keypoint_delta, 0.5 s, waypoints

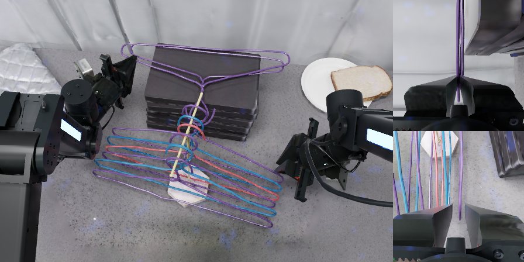R 181 743 354, -47 87 15, 30 0 95, 17. L -135 720 608, 48 1 88, 1 100 -2, 4. Camera 872, 1 86 51, 100 -1 0

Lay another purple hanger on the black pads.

R486525505502501504500501495 L499499500501530500500469501
